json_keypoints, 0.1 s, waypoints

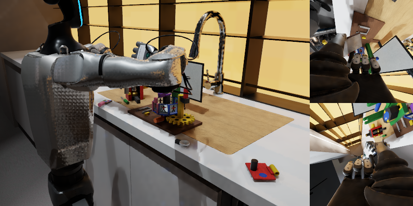R 288 -3 217, 59 63 -50, 56 -77 -31, 30, tips -7 -73 142, -5 -119 144, 3 -82 91, 19 -84 92, 32 -91 85. L 292 119 119, 0 -17 -98, 45 -88 16, 42, tips -5 75 140, -4 131 141, 6 89 85, 19 95 84, 32 100 78. Camera -221 -670 378, 60 73 -33, 77 -64 0
{"right": {"points": [217.0, -79.1, 276.9, 273.7, 16.1, 224.5, 301.7, -22.4, 208.8], "thumb": [-6.6, -73.3, 142.2], "index": [-5.3, -118.6, 143.6], "middle": [3.4, -82.2, 91.0], "ring": [18.7, -84.1, 91.9], "little": [32.0, -91.0, 84.5]}, "left": {"points": [291.6, 139.9, 236.7, 305.8, 92.0, 123.3, 278.2, 146.3, 113.7], "thumb": [-5.4, 75.4, 139.6], "index": [-4.3, 131.0, 141.4], "middle": [5.8, 88.7, 85.1], "ring": [18.9, 95.2, 84.5], "little": [32.3, 100.0, 78.3]}}

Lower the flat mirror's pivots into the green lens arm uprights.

{"right": {"points": [175.6, -82.8, 300.6, 233.2, 21.1, 271.4, 263.0, -11.3, 253.7], "thumb": [-6.7, -73.2, 142.3], "index": [-5.4, -118.6, 143.6]}, "left": {"points": [320.8, 132.0, 261.4, 302.9, 78.8, 154.9, 292.9, 95.5, 150.1], "thumb": [-5.5, 75.3, 139.7], "middle": [5.9, 88.7, 85.2], "ring": [18.9, 95.2, 84.4]}}
